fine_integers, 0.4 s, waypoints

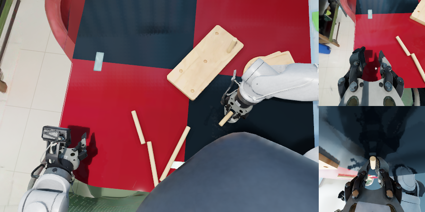R 238 -324 13, -5 25 -97, -98 -19 0, 15. L 458 141 130, 60 -56 -57, -68 -73 0, 35. Camera 192 19 997, 22 -16 -96, -59 -81 0
23827,-32414,1308,-22819,18837,2997,1470,45838,14101,12955,23462,-9183,12278,3533

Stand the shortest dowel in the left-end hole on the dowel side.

24287,-32301,3613,-23102,19168,2434,0,45836,14097,12949,23462,-9184,12281,3600
